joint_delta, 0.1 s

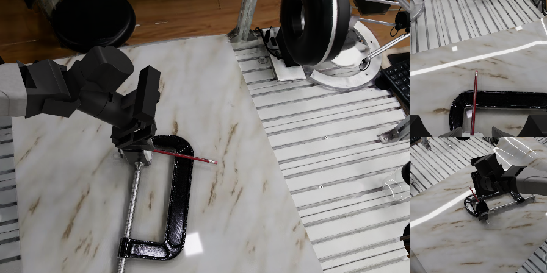R joints 11 111 88 -23 21 20, 500 50 138, 70 -22 -68, -30 -95 0, 42. Camera 482 -291 819, 17 42 -89, 96 -25 7

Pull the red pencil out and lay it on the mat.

R501559526524516514501
